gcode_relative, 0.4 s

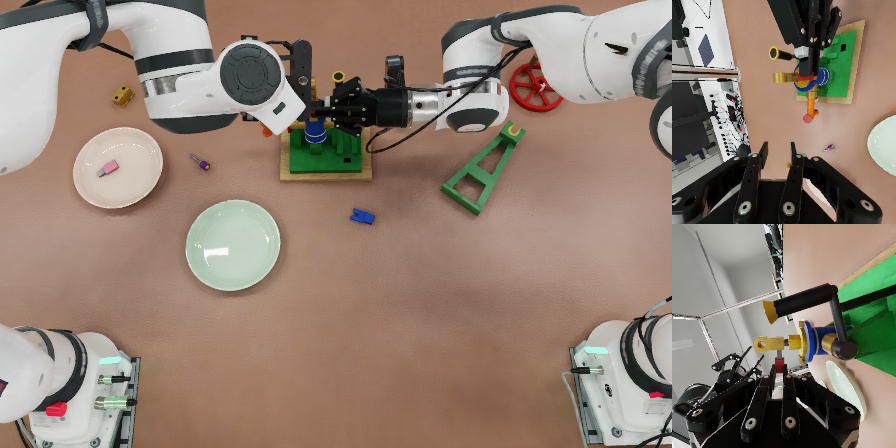R 463 53 191, 2 100 -3, -30 -2 -95, 15. L 482 172 262, 55 17 -82, -84 6 -55, 39. Camera -66 13 1039, 33 1 -94, -2 -100 -2

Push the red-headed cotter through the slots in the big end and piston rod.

T1 G91 G1 X12.4 Y-0.5 Z-3.7 A0.0 B0.0 C0.0 S0.0
T2 G91 G1 X0.0 Y0.0 Z0.0 A0.0 B0.0 C0.0 S39.1
